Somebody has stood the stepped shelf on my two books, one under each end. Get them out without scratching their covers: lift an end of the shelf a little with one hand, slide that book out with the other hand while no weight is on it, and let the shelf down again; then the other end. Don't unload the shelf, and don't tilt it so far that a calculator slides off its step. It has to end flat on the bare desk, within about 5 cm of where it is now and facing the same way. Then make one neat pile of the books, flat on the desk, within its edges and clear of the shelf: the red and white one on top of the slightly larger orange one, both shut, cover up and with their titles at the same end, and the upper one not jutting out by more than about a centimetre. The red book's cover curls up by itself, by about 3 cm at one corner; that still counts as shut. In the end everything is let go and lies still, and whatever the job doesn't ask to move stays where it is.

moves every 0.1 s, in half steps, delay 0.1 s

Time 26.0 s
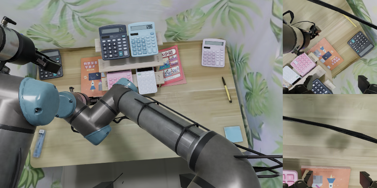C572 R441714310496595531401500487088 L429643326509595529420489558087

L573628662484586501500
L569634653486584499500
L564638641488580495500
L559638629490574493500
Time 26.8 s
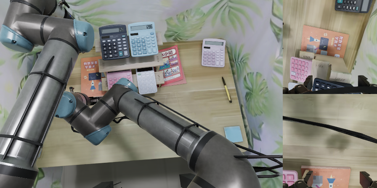C572 R441714310496595531401500487088 L445674359522597508472498596087

L519566545498530496500
L512542529498518496500
L507524517500510498500
L503512510
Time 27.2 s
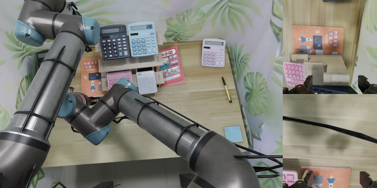C572 R441714310496595531401500487088 L447683365525597503486500599087

L502506506
L500504504
hold
hold
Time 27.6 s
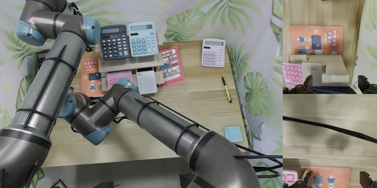C572 R441714310496595531401500487088 L448684366525597503487500599087

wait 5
R499506510500500500460 L504506500
R499512520500500500460 L506514502
R498518530500500500460 L510522503
R497526538 L512530503
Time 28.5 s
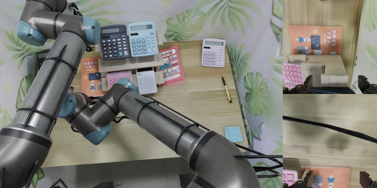C572 R441714311496595531401500487080 L448684367526597504487500599087

R495528540500500500471 L514534503
R495530542500500500485 L514536503
R495530542 L514536503
R495530544 L512532501
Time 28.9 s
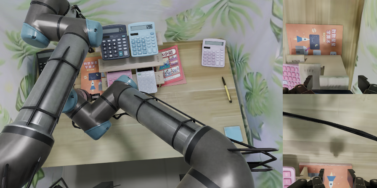C572 R441717315496595531401500487046 L449688367526597504487500599087

R497530544 L510528501
R497530544 L508524499
R497530544 L508522499
R495530544 L508522499
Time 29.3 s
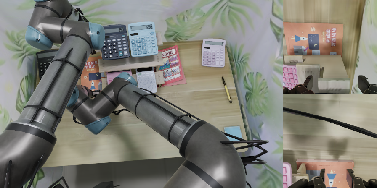C572 R440720320496595531401500487044 L450691368526597504487500599087

R495530544 L508520499
R495530544 L506520498
R497530542 L506516498
R497530540 L504512498
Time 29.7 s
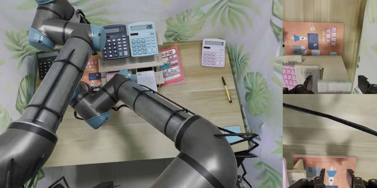C572 R439723325496595531401500487044 L450693368526597504487500599087

R497528538 L504508498
R497526536 L502504498
R498524534
R498522530
